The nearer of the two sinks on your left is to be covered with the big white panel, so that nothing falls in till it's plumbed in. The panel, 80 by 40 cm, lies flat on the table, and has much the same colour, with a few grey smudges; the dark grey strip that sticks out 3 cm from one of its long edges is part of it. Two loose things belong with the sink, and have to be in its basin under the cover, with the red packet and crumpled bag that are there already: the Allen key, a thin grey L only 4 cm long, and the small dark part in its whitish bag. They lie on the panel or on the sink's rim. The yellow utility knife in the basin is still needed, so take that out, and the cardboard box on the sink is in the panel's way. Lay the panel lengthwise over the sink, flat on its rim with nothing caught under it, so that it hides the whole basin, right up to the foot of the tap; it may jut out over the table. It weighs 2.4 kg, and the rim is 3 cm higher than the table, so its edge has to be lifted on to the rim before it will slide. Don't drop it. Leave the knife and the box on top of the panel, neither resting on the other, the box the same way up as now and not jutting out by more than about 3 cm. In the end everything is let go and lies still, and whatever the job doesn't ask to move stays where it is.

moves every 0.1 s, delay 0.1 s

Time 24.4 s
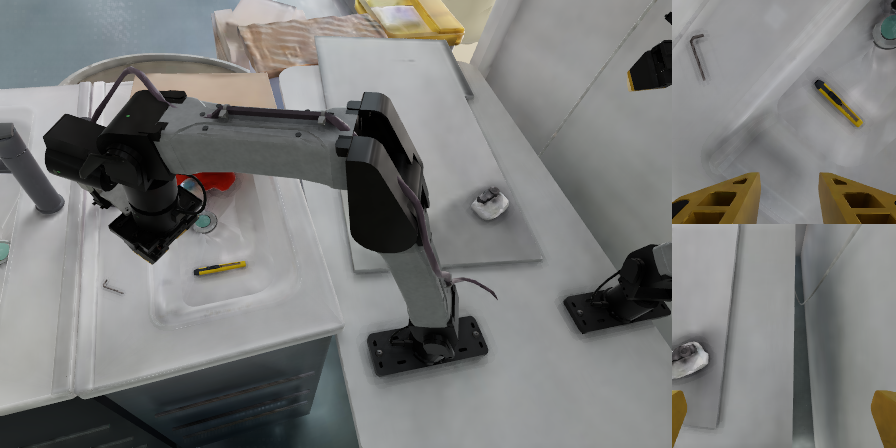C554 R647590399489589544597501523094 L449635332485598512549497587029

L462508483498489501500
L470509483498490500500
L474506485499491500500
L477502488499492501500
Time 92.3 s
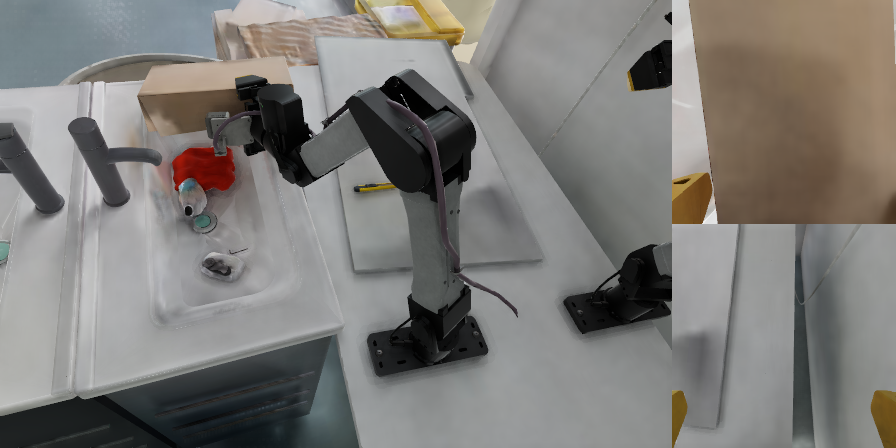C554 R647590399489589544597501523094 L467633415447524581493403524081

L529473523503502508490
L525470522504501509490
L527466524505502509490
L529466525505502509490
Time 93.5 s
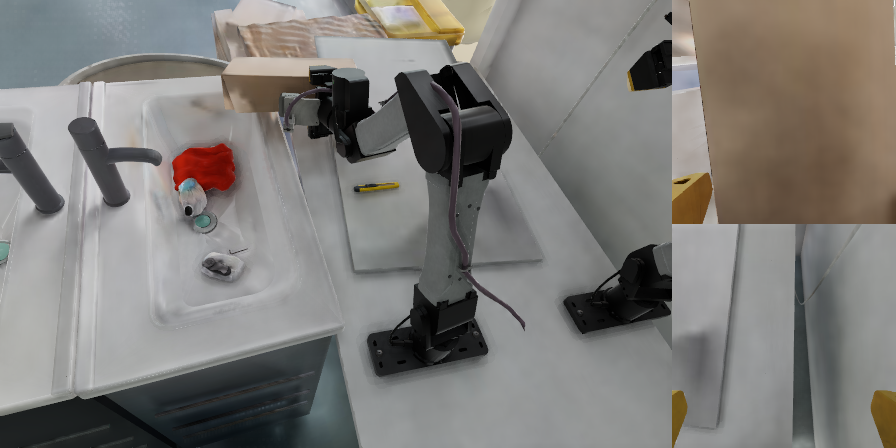C554 R647590399489589544597501523094 L503637435461531587497405532081

L526459534509502508490
L524461533509501508490
L527465534508501508490
L528471534507501507490
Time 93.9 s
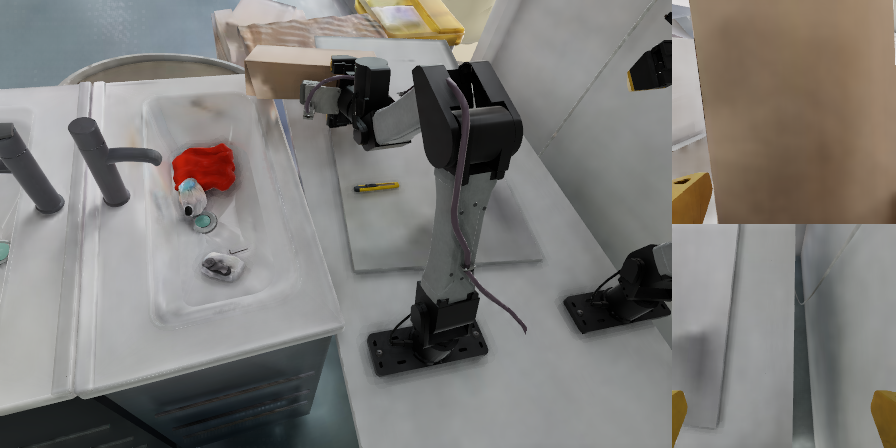C554 R647590399489589544597501523094 L513633441465529589500405531081

L524476532506501507490
L527479533505501506490
L528479534505501506490
L526477533506501506490
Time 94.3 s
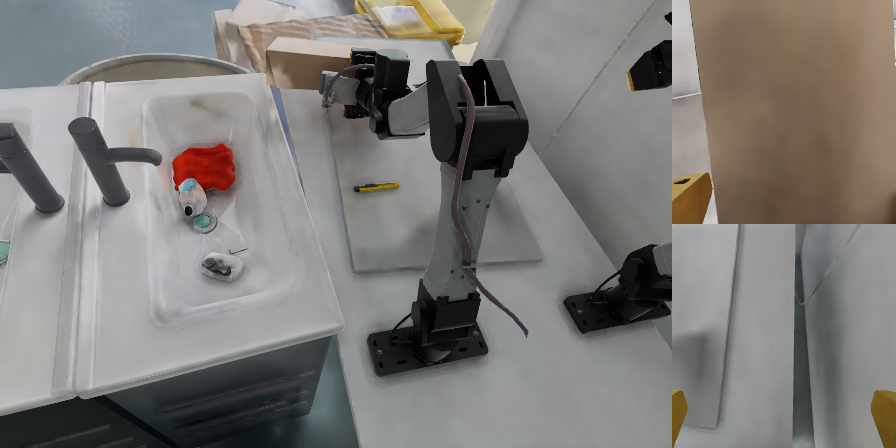C554 R647590399489589544597501523094 L523632448468530590502405532081

L529476534507502505490
L530477534506502505490
L528478533506501505490
L531478533506502505490
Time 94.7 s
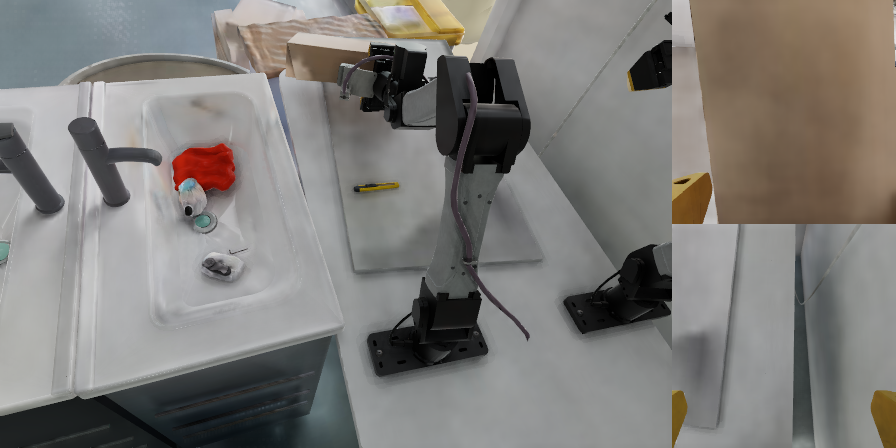C554 R647590399489589544597501523094 L534633455472531591503406533081

L532477534507502505490
L529477532507501505490
L531479533507501505490
L533482534506501505490
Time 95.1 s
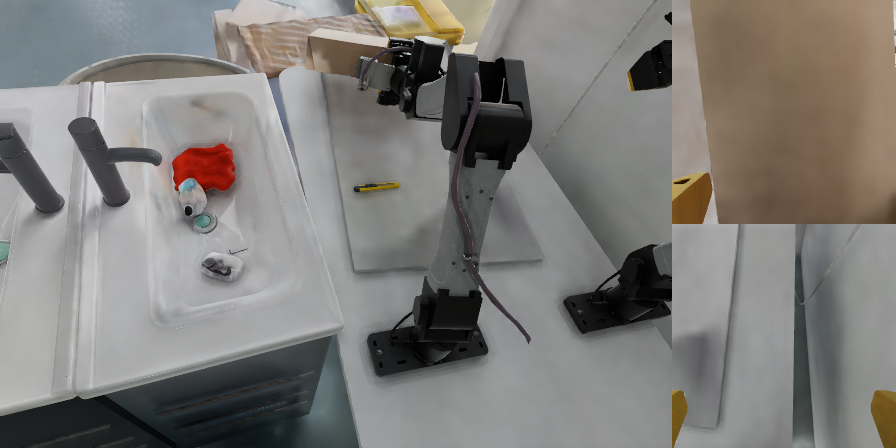C554 R647590399489589544597501523094 L544633462476531592505406533081

L528482530506501504490
L526490527507501504490
L523498526507501504490
L516507523507500504490
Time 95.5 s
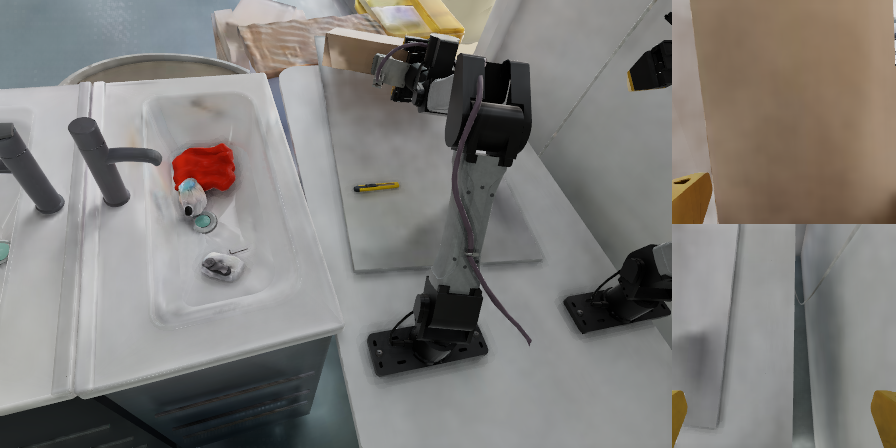C554 R647590399489589544597501523094 L553634467479533592507406534081

L512511519507499504490
L507510515507498504490
L504510513507498504490
L504516511506499504490
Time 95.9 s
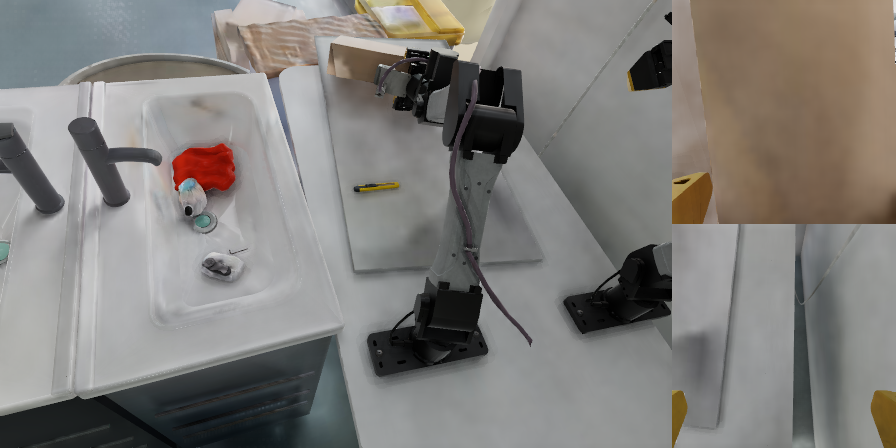C554 R647590399489589544597501523094 L556643471480530593507406532081

L504523510504499504490
L505520508502500503490
L505516506500500503490
L505519506498500503514
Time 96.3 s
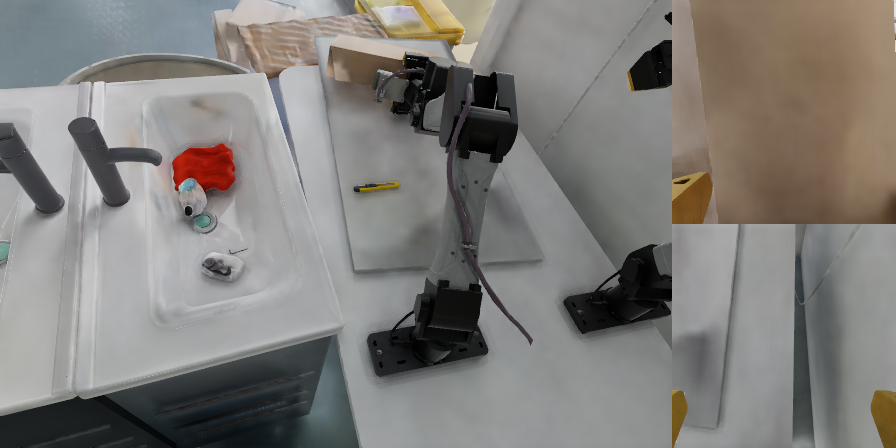C554 R647590399489589544597501523094 L556645472479525594508404527081

L505525506497500502514
L505526506491499501512
L505527506485498501500
L505526504481498500500
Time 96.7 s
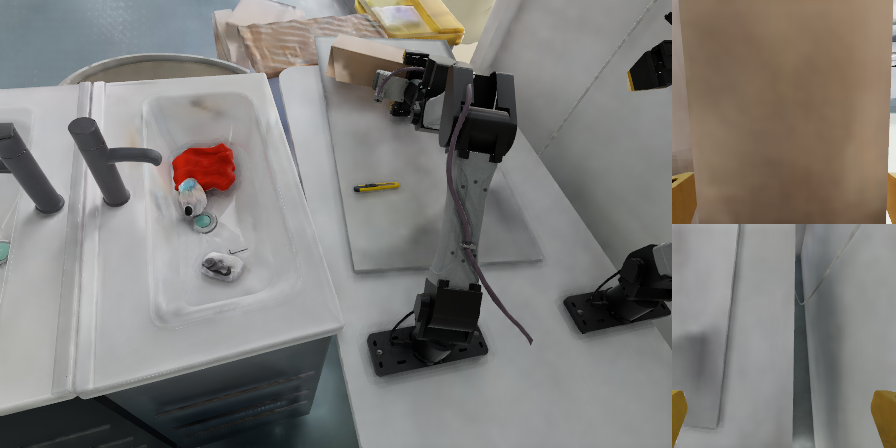C554 R647590399489589544597501523094 L556646473478530593506405532093

L505524502480498499500
L508520492485499500500
L510516484491500501500
L512511475493500502500
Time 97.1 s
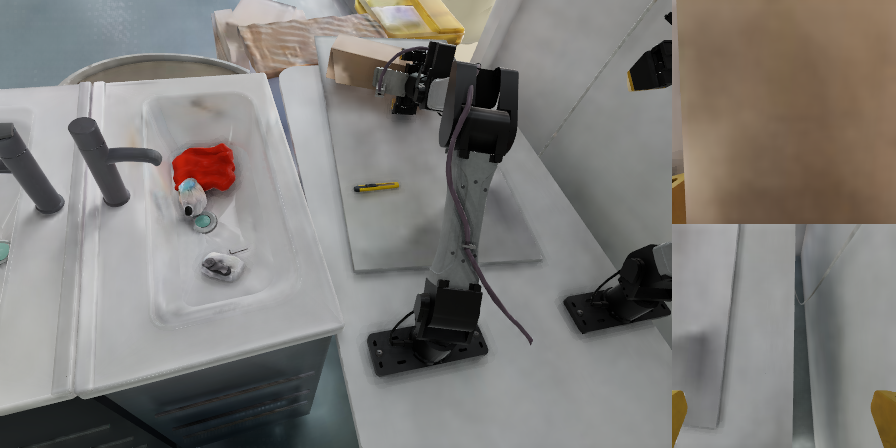C554 R647590399489589544597501523094 L556649473477546586501412547093

L515507469493501503500
L516495466492501503500
L515482465492501503500
L514467467493500502500
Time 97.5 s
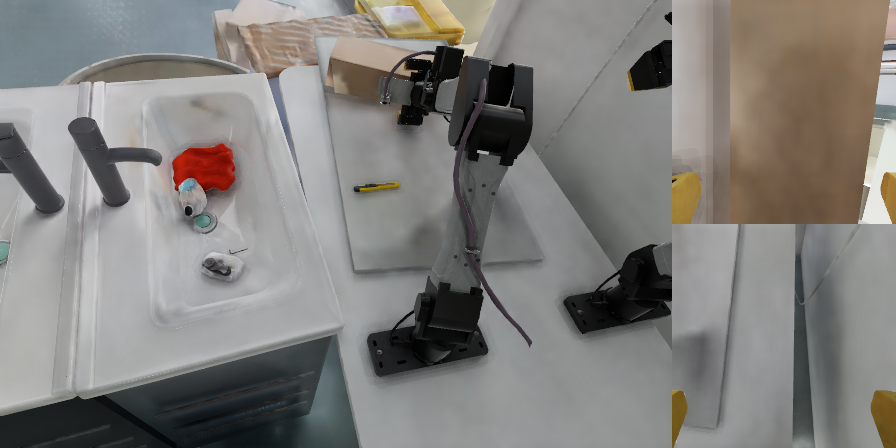C554 R647590399489589544597501523094 L559650462478555580500418557094

L512451471497499502500
L511441479501499502500
L510442483503499502500
L507460492503499503500
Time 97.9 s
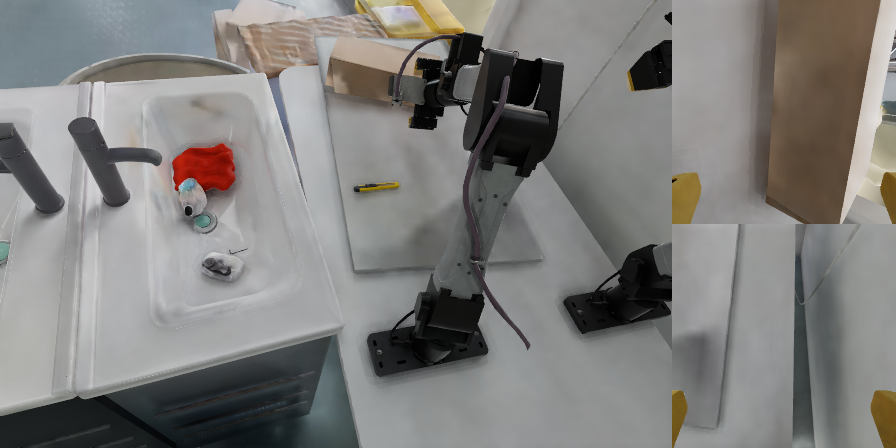C554 R647590399489589544597501523094 L562641449478565573499425566094

L504475500504499503500
L502484505504500504500
L502485506505500504500
L502485506504500504500
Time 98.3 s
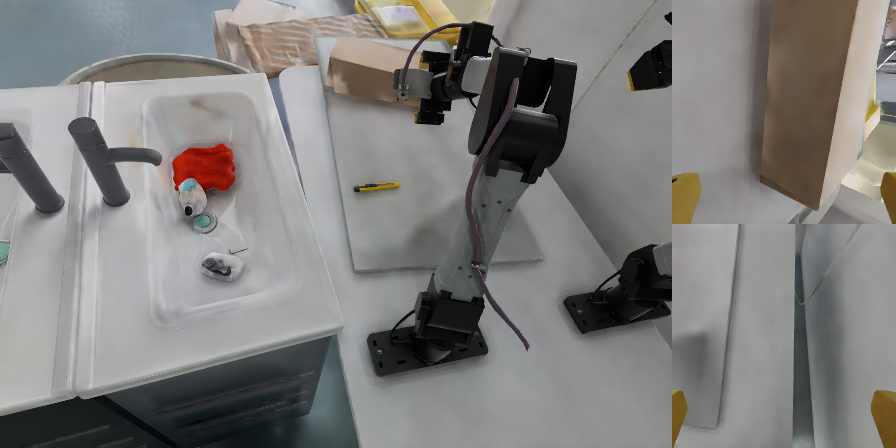C554 R647590399489589544597501523094 L563637447478566572497426567094

L502485506504500504500
L502485506504500504500
L502484507505501504500
L503484507505501504500
L503484506505501504500
L502484506505501504500
L502484506505501504500
L502485506505501504500
R492510493497500502500 L498485495503506505500
R483521486494500505500 L493485483501511505500
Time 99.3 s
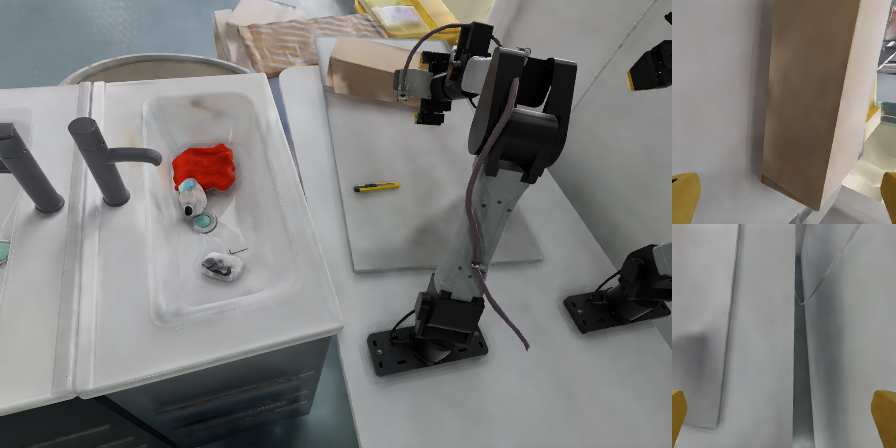C554 R647590399489589543597501523094 L563638446478566572497426567094

R482523484493500505500 L494483482501514505500
R478524482493500507500 L491479484502516505500
R476525481493501508500 L491481483502517505500
R472529477491501509500 L492485479501519506500
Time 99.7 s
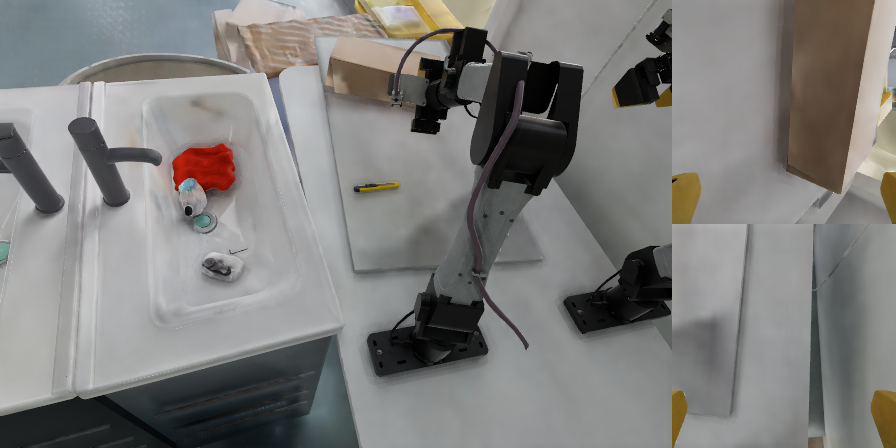C554 R643597395486592537597506523094 L561637439484568571503428570094

R478521482493501507500 L495486488502516505500
R478521482493501508500 L496486488502517505500
R477524482493501508500 L495487485501518505500
R473529477491501509500 L492488479500519506500
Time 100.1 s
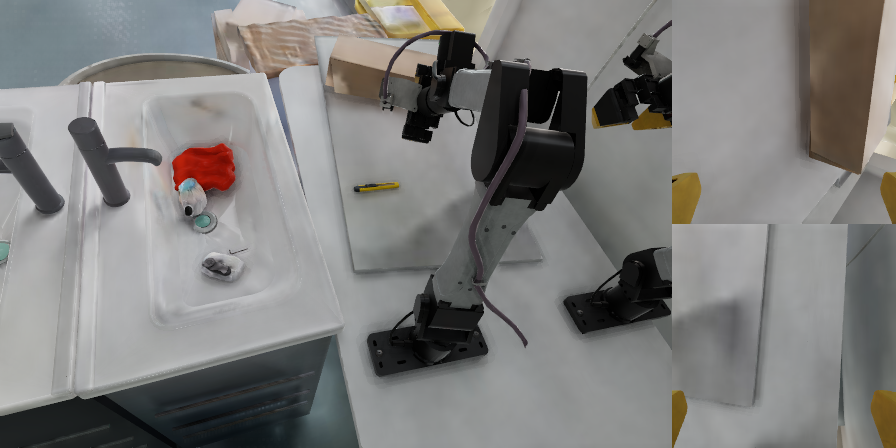C554 R635606389479593529596515522094 L557636430493571570513431571094

R478522482492501507500 L494486487502516506500
R478522481492502508500 L495487487502517505500
R476524480492502508500 L495490483501518505500
R473530475490501509500 L492491477500520505500
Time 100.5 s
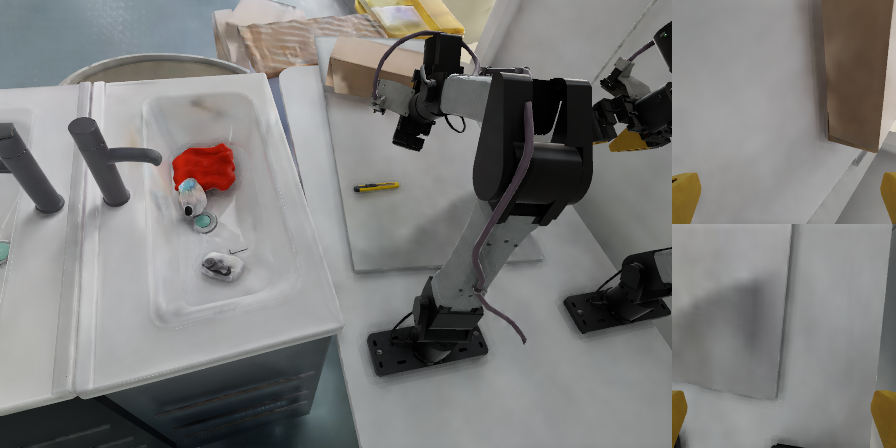C554 R628615383473594522595522521094 L554636422501574568522434572094

R479522481492501507500 L495488486502517505500
R480522481491502507500 L496487487503518506500
R478525480491501508500 L495490484502519506500
R476531475489501509500 L491491478501520506500
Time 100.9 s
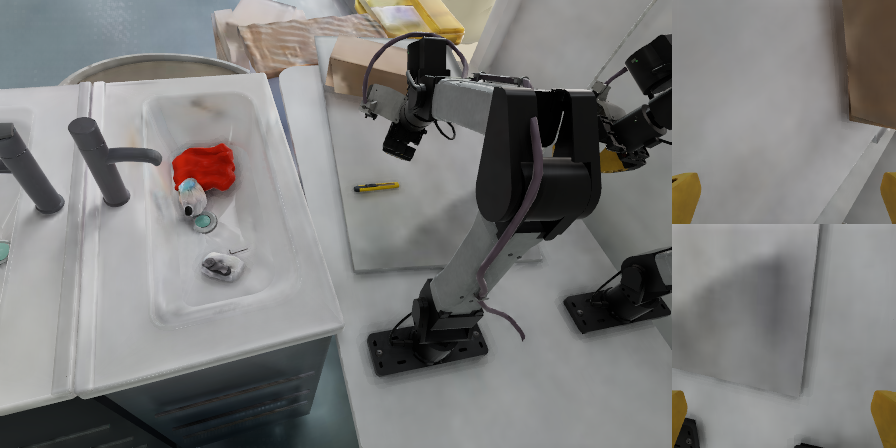C554 R622623378467593514594530519094 L551636413509577564531437571094

R481523479490501507500 L494489487503517505500
R486525480490501507500 L495489488504519505500
R487530481490501508500 L494490484503520505500
R488538476488500509500 L490491478502521506500
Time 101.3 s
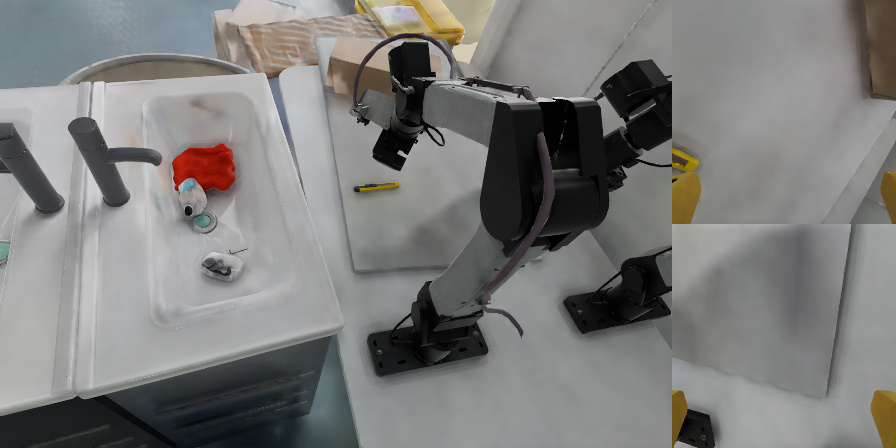C554 R616632373461592506591538515094 L548636405516580558540441570094

R490527479490500507500 L494489488505518506500
R494524481491500507500 L493489485505521506500
R496526484492499508500 L490491477503523506500
R498525485492499506500 L489490481504521506500
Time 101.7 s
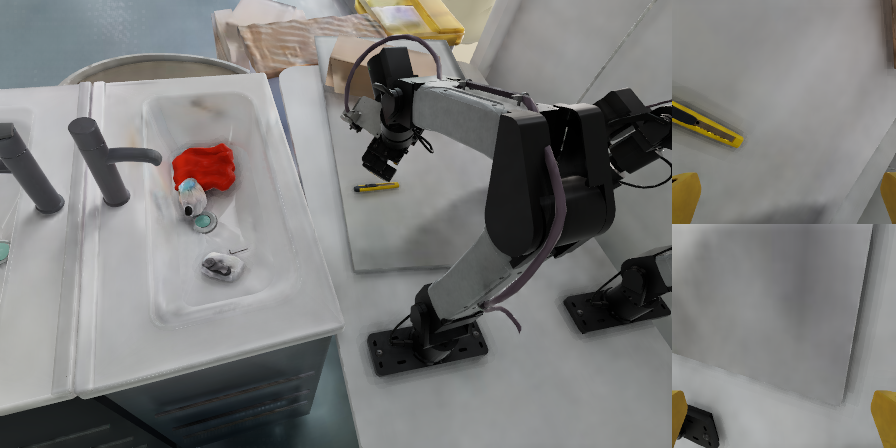C554 R614642368455589499589545511094 L545636395524583551549444567094

R499515489494499504500 L488486483506524507500
R498506494497499503500 L487486479506526507500
R499503496498499503500 L485483487508523507500
R500503496 L482480490511525508500
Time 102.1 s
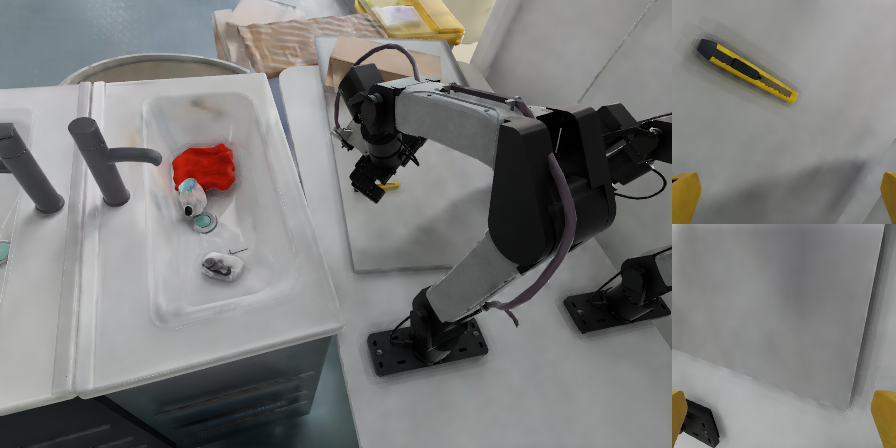C554 R614646366452588495587548509094 L542638382533586539557449564094

R500503496 L481481486509527508500
R500504496 L481484490509524508500
R500504496 L479488490509526509500
R500504497 L478493483507527508500
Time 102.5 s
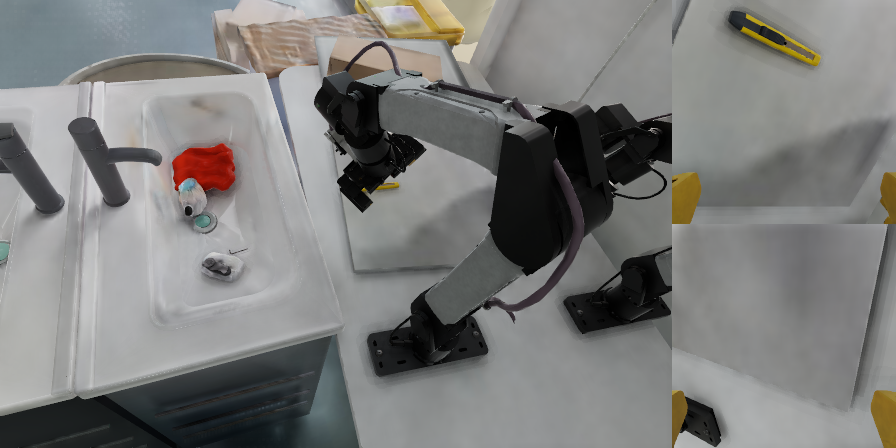C554 R614646366452587495587549509094 L539635372539587532568450554094

R500503497 L479495488507524507500
R500503497 L478501487506526508500
R500503497 L477506483504528509500
R500503497 L479506489504523509500
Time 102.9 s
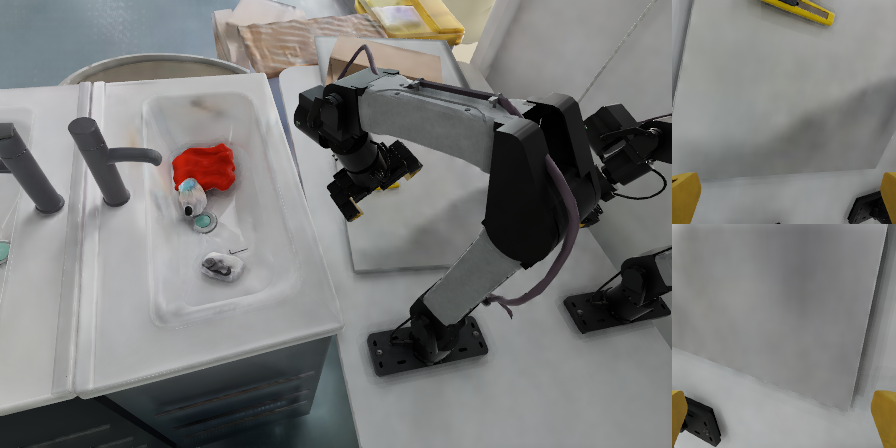C554 R614646366452587494587549509094 L536635363545587523576450542094

R500503497 L481513494504523509500
R500503497 L485517495503522508500
R500502498 L486520494501520507500
L489519494501517506500
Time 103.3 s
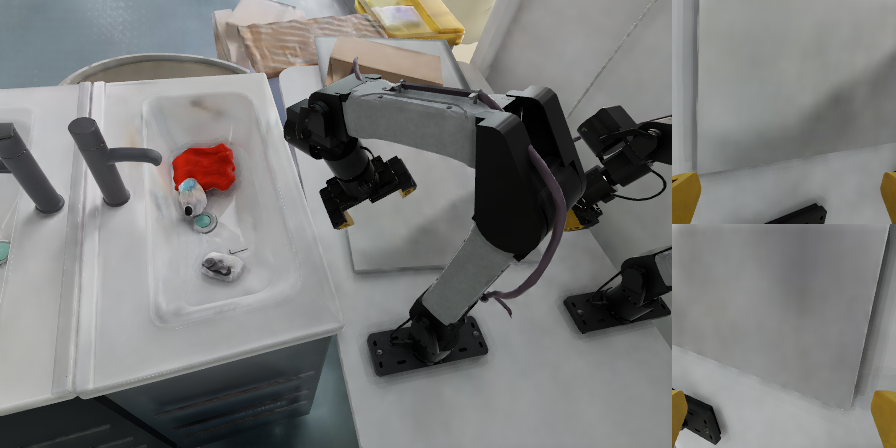C554 R614647365451587493586549509094 L534638359545588515584453528094

L491519495500515505500
L491518497500513504500
L492517499500512504500
L493516499501511503500
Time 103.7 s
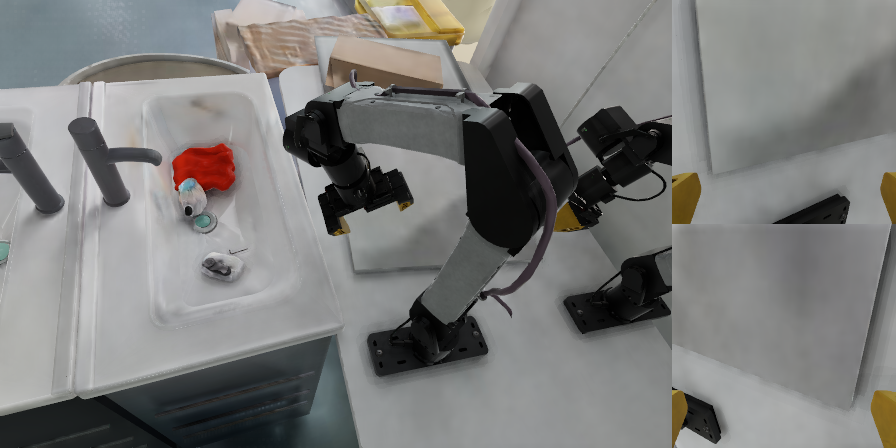C554 R614647365451587493586550509094 L533642356544589509587455520094

L493515500501510503500
L494515500501510503500
L494515501501510503500
L494512501501509503500
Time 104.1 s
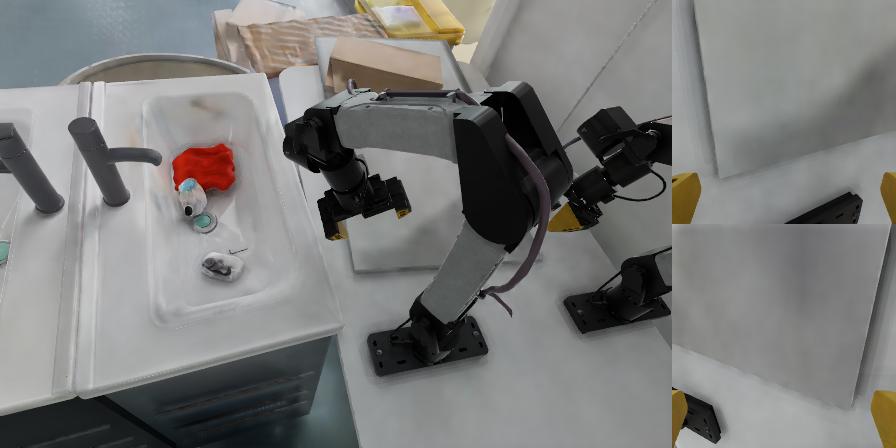C554 R614647365451587493586550509094 L533646355544590506588456517094

L493509502501508503500
L493507503501507502500
L493507504502507502500
L493506505502506502500
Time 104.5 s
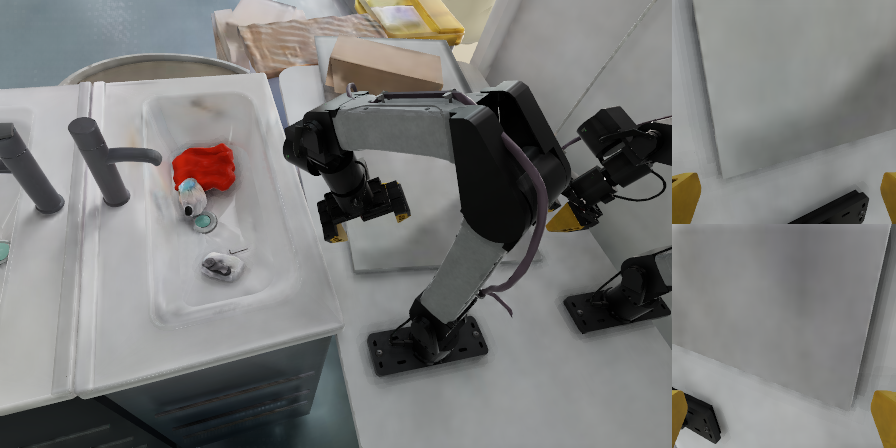C554 R614647365451587493586550509094 L533647354544590504589456515094

L493505505502506503500
L494505505502506503500
L493505505502506503500
L493505505502506502500
L493505505502506502500
L493505505502506503500
L493505506503505503500
L493505506503505503500
L494505505502505502500
L494505505502505502500
R501508500 L496514506502505502500
R501515500 L498524508502505502500
R502518499 L499528507501505501500
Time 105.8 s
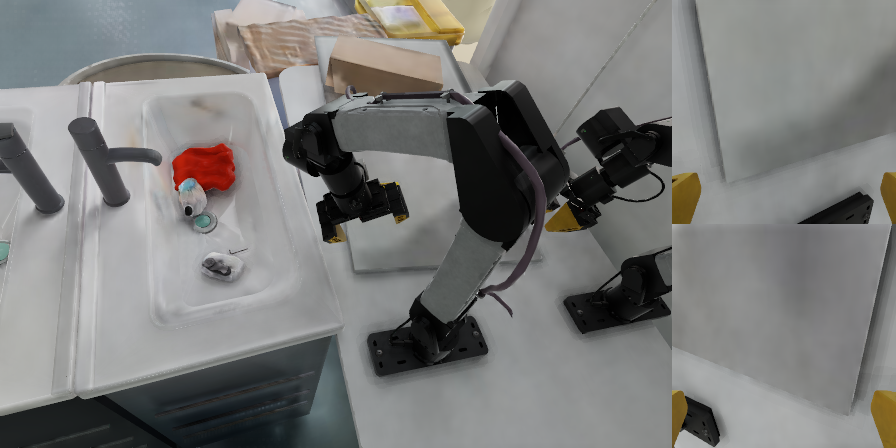C554 R614648365450587494586550509094 L533649354543590505589457514094

R501517498 L499526507500505501500
R500514499 L497521507501505501500
R500511498 L497518508501505501500
R499509498 L498516506501504501500
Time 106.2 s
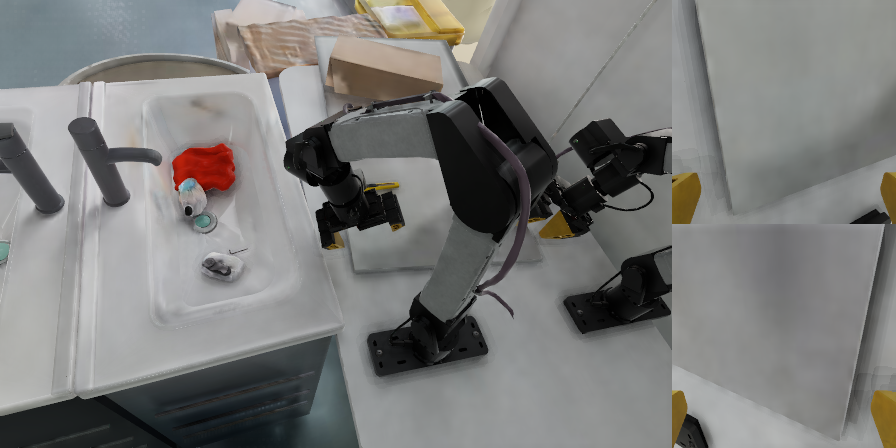C554 R614654365451587493586550509094 L533655355543590504589457514094

R498509498 L500515506501504501500
R496508498 L501514505501504501500
R496508497 L502514506501505501500
R494506497 L504512506501504501500
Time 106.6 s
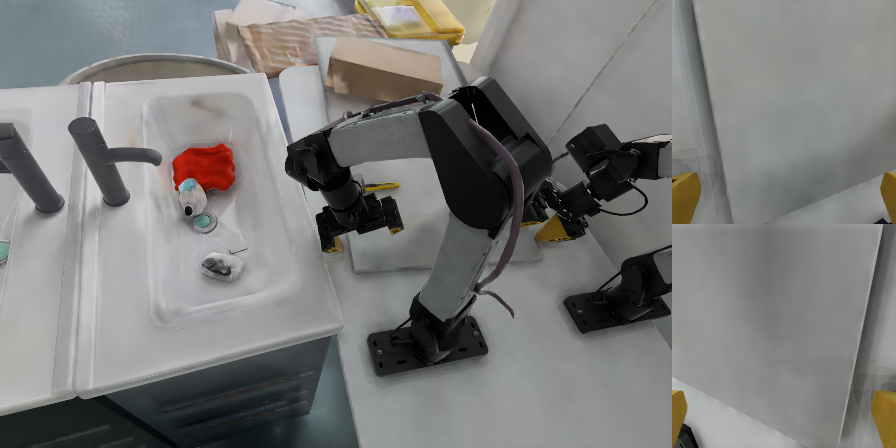C554 R614657366450587494586550509094 L533659355542591504589458514094

R492505496 L505511506501504501500
R492503496 L505508506501504500500
R492502496 L505506507502504501500
R495503496 L503505508502504501500
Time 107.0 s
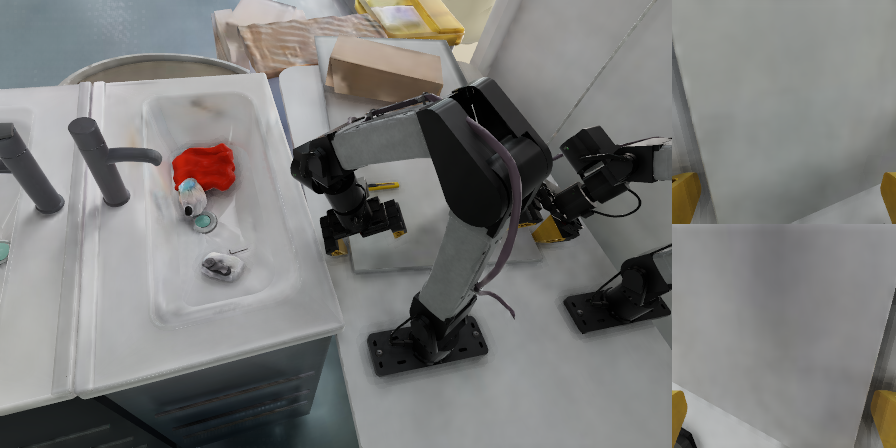C554 R611658366449586494586551510094 L535660355542590503589458514094

R498503497 L502505507503504501500
R498503496 L501505506503504500500
R498503496 L501505506503504500500
R498503496 L501505506503505500500
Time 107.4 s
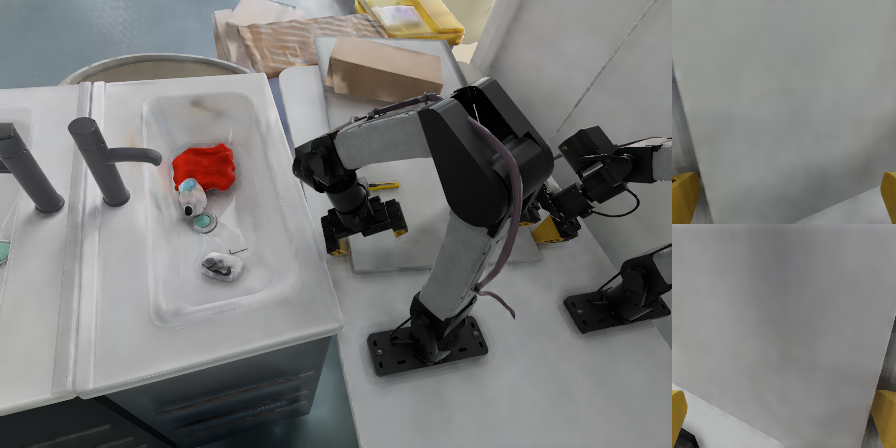C554 R611658366450586495586551508094 L535660356542591503590458515094

R498503496 L501505506503505500500
R498503496 L501505506503504500500
R498503496 L501505506503504500500
R498503496 L501505506503504500500
R498503496 L501505506503505500500
R498502496 L501505506503504500500
R498503496 L501505506503504500500
R498502496 L501505506503504500500
R498502496 L504503500502504499500
R499502496497498499500 L507501495502504497500
R491497494496497504500 L514499497503504493500
R484491493496495508500 L520498501504503490500
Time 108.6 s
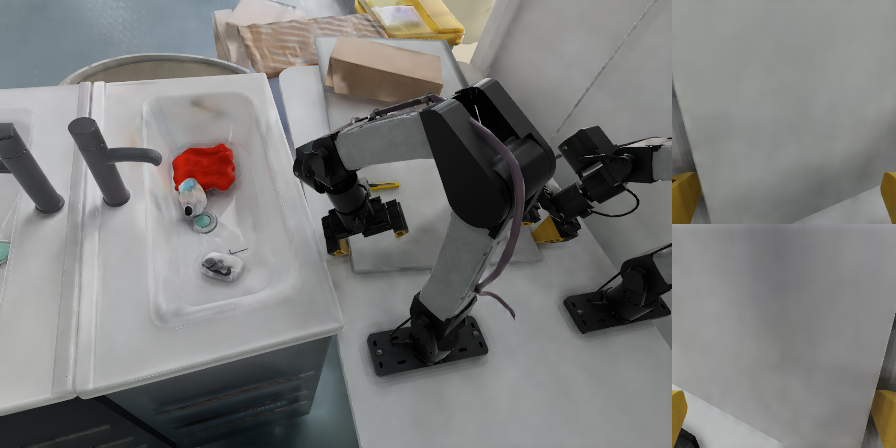C554 R611658366450586495586551508094 L536660355542590503589458514094

R477485491495494513500 L525496504505502487500
R471480489495492517500 L531494505506501483500
R465474487494491522500 L538491506507500479500
R459467484493489526500 L545489508508499476500
